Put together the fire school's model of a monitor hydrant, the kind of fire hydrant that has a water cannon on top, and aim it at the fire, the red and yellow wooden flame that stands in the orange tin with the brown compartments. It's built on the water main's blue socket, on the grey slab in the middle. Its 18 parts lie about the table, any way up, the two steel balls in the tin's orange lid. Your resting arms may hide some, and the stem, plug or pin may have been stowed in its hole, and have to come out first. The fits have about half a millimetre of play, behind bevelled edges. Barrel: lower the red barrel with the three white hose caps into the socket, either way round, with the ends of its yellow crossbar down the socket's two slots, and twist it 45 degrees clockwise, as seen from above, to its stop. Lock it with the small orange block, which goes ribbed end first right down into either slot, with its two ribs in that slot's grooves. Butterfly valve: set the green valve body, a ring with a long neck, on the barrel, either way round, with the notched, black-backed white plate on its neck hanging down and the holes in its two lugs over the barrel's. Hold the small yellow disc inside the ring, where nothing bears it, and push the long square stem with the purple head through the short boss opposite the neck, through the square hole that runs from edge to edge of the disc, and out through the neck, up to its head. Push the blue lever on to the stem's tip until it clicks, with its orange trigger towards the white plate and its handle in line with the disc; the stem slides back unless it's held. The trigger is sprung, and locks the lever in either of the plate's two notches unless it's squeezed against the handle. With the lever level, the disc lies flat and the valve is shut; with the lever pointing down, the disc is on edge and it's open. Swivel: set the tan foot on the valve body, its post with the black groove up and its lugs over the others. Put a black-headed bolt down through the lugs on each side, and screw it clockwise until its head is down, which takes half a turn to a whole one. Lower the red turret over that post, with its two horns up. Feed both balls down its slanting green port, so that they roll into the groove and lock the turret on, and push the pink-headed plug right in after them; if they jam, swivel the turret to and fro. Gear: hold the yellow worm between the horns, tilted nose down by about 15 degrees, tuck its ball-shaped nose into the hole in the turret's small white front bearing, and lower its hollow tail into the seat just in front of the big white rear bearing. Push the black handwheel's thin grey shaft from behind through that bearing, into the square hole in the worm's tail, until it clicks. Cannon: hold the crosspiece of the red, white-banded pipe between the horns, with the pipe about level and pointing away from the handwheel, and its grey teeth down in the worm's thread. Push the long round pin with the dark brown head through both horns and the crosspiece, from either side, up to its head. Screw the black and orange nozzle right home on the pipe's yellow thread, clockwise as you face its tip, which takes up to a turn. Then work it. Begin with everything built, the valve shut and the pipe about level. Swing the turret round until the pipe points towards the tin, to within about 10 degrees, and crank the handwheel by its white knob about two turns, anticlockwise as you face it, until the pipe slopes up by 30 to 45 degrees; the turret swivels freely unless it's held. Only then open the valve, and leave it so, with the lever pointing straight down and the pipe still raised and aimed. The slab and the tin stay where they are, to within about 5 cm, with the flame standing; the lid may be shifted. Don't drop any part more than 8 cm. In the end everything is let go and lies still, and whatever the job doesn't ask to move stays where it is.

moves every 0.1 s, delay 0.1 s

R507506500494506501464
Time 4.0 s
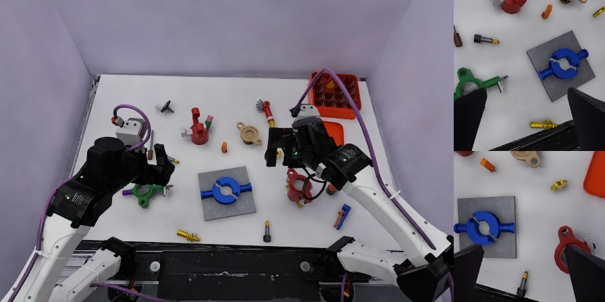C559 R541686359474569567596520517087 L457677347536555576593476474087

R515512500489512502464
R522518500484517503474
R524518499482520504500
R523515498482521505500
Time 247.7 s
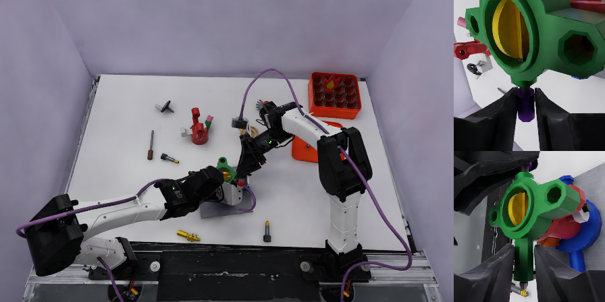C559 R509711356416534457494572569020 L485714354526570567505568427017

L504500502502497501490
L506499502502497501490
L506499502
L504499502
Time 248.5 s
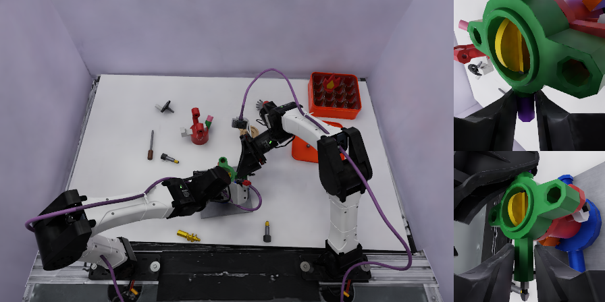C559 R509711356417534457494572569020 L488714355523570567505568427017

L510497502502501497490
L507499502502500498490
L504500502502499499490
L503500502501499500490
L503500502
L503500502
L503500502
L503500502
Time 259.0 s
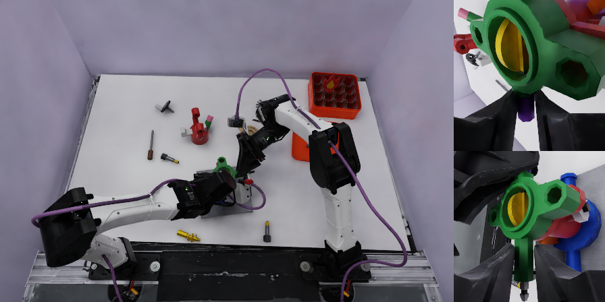C559 R509711357421535450488572568020 L487714354517568571512570430017

R497500505502506501500 L504498503502506499490
R498500504502507501500 L504499503501508499490
R498500503501508501500 L503499504502509499490
R499500500501508500500 L502499504501509498490
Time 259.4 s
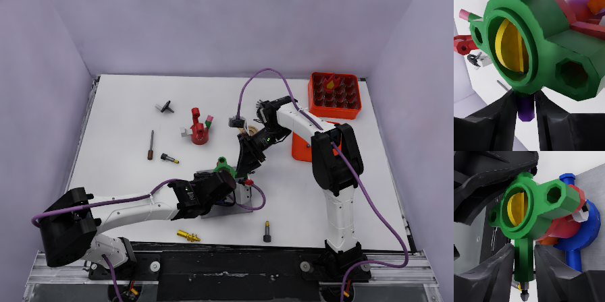C559 R509711357419535452490572569020 L487714354518568571510570430017

R501500497500507500500 L500499504501508498490
R501500497500505500500 L500500503501506498490
R501499497499503500500 L500500502501505498490
R501498497 L500499501501504498490
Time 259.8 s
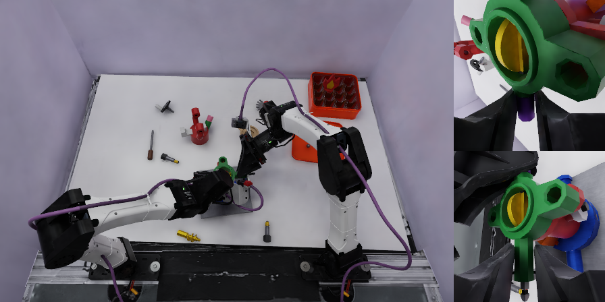C559 R509711356417535457493571570020 L487714355521568570507570429017

R501497497 L500497501501503498490
R502496496499500499500 L499496501501502498490
R503495495 L498495501501500498490
R503494496499498499500 L498495500501499498490
R502494497499496500500 L498495500501497498490
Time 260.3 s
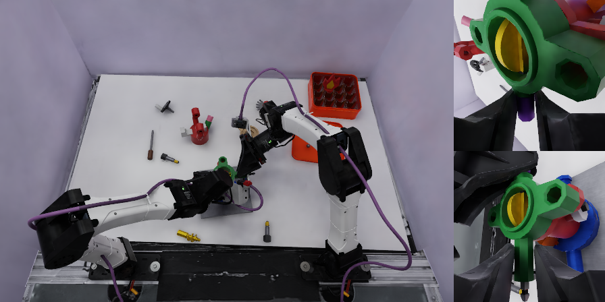C559 R509711356417535457494571570020 L487714355521568570507570429017

R502494498499495500500 L498495499501496498490
R502494498498495500500 L498494499501495498490
R501495500499496500500 L499494499501495499490
R501495501500496501500 L501494499501496499490
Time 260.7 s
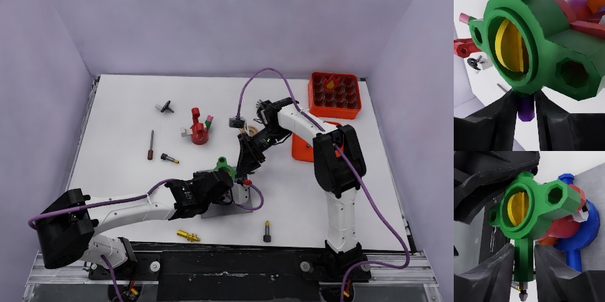C559 R509711357420536453491571570020 L487715354520569570510570429017

R501495502 L501494499502497499490
R500495502 L502494500502498499490
R500497502 L502495500
R500498501 L501497501
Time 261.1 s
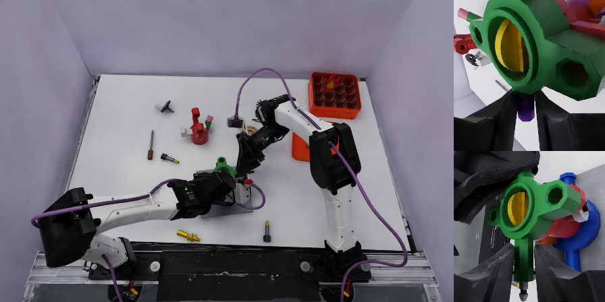C559 R509711357421536450488571569020 L487715354517569571512570429017

R500499501 L501498501
L501499500
hold
hold
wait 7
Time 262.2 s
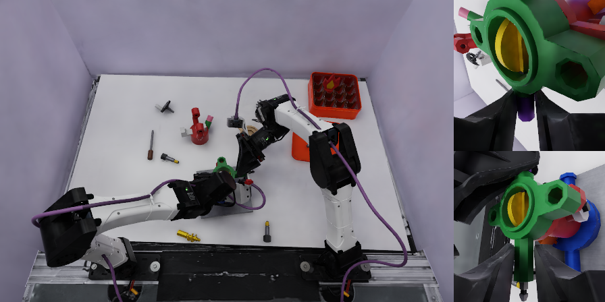C559 R509711357421536450488571569020 L487714354517568571512570430017

hold
hold
hold
hold
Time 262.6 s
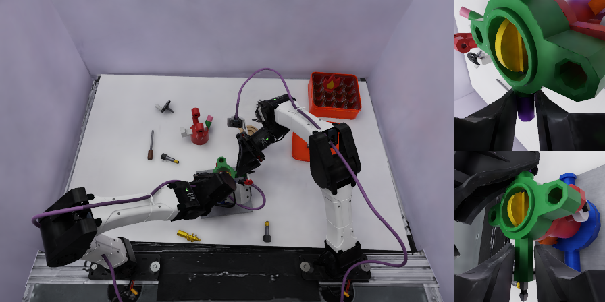C559 R509711357421536450488571569020 L487715354517567572512571431017

R501496499 L500496500
R501493499499500499500 L499494499499500501490
R501491499 L500491500500500500490
R501489500 L500489500
R502488498 L498489500500499500490
R504487495499499499500 L496489500500497500490
R504487496499496499500 L496489499500495500490
R504487497499494499500 L496489497500493500490
R501489501498493499500 L498490497500492501490
R500491503498494500500 L499490498500493502490
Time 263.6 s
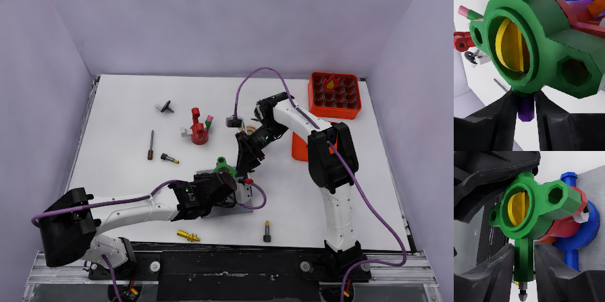C559 R509710357424537447485570570020 L488714353517568572516570430017

R500491503499496500500 L500490500501494503490
R500492502 L500490501501496503490
R500492502 L501490501502498503490
R500494502 L500492501502499503490
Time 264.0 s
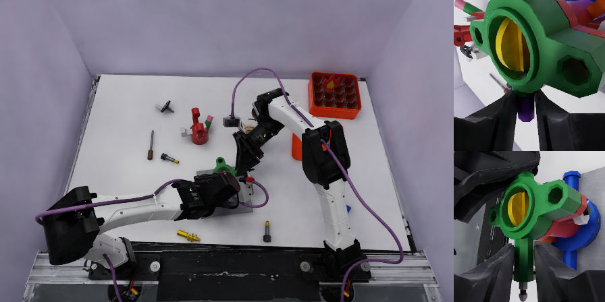C559 R509711358426537443482571568020 L488714353514568572519569431017

R500495502 L500493502502499503490
R500497502 L500495502502499503490
R500498502 L500497502502499503490
R500500502 L500498502502499503490
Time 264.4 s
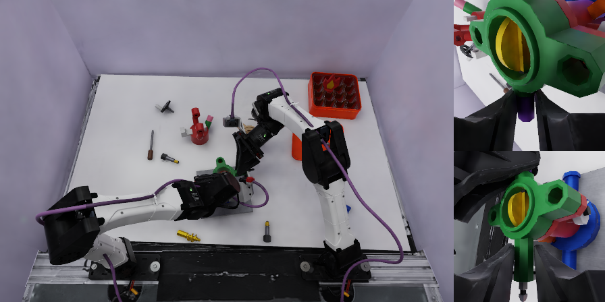C559 R509711358427537443482570569020 L488714353513568572520569431017

R500501501 L500500501502499503490
L500500501501499503490
R500502501 L500501501
R500502501
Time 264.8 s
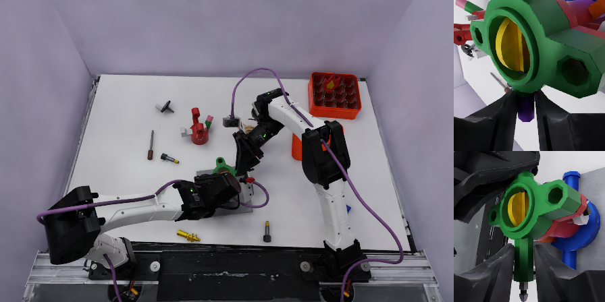C559 R509711358427537443482570569020 L488714353513568573519570431017

hold
hold
hold
hold
hold
